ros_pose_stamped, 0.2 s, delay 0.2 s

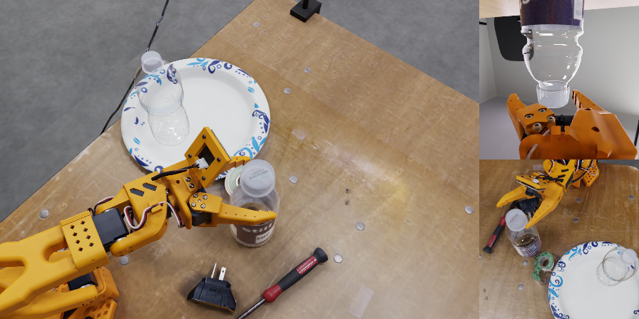R 231 -97 181, 93 -36 -10, 36 93 0, 63. Camera 79 -204 577, 36 29 -89, 64 -77 1
pose: {position: {x: 0.2307, y: -0.0966, z: 0.1813}, orientation: {x: 0.134, y: 0.729, z: -0.122, w: 0.660}}
gripper: {position: 0.0630}

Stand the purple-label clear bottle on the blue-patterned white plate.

pose: {position: {x: 0.2408, y: -0.1046, z: 0.1827}, orientation: {x: 0.139, y: 0.728, z: -0.127, w: 0.660}}
gripper: {position: 0.0564}
